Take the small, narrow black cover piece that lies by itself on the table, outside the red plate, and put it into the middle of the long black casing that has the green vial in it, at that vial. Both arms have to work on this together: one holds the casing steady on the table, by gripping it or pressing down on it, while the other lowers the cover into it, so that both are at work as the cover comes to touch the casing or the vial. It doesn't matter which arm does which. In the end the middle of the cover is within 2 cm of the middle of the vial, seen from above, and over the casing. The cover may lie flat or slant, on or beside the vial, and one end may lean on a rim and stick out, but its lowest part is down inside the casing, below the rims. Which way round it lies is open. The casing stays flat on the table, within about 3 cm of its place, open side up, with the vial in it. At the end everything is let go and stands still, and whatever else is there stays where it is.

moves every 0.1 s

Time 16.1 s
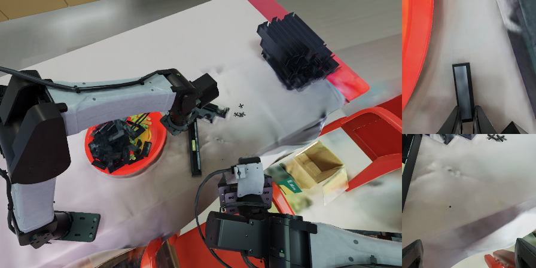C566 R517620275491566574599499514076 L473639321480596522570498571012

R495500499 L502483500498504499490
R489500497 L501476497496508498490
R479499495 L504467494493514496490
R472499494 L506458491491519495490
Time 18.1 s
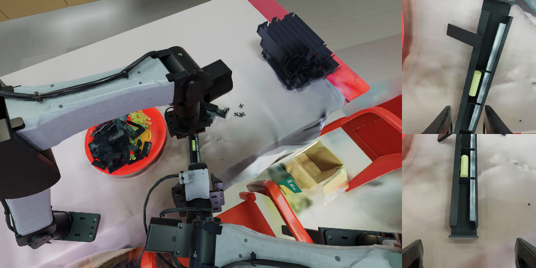C566 R490627273492566574599498512076 L485622304494600501596505528027

R499496501 L496499508501523500500
R500496501 L495499509501527500500
R500496501 L494499510501529500500
R499496501 L492500511501530500500
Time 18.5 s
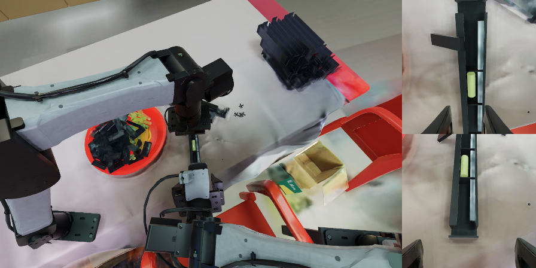C566 R490627273492566574599498512076 L487622305497600502600503504027

R500496501 L490500512501530500500
R499496501 L487500513500530501500
R500496501 L487499513500530500500
R499496501 L489499513501530500500
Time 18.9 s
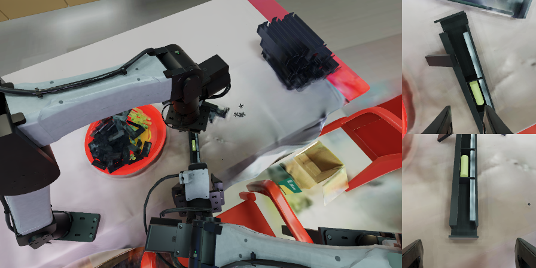C566 R490627273492566574599498512076 L486623308498600503597502475027

R500496501 L489499512500530500500
R500496501 L489499511500530499500
R500496501 L490500512500530499500
R499496501 L489502511500530499500
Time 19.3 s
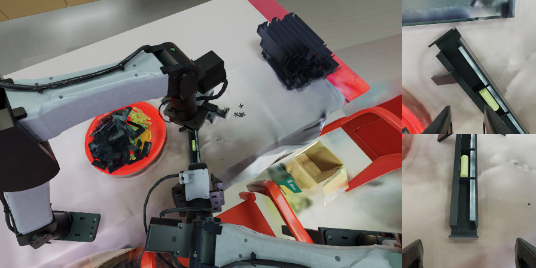C566 R490627273492566574599498512076 L486624312500600504586502449027

R500496501 L490502510500531499500
R500497501 L490503508499531499500
R500496501 L490503507499531499500
R500496501 L491504506499530499500
